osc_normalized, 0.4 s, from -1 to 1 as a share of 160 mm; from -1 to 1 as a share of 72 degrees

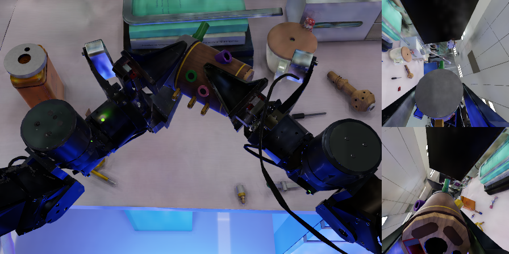R 296 -26 277, 69 71 14, 36 -18 -92, 72. L 317 18 279, 68 -72 13, -14 5 99, 74. Camera 6 3 682, 48 1 -88, 0 -100 -1

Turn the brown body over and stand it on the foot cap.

[0.000, 0.000, 0.000, 0.000, 0.000, 0.000, 0.30, 0.000, 0.000, 0.000, 0.000, 0.000, 0.000, -0.99]
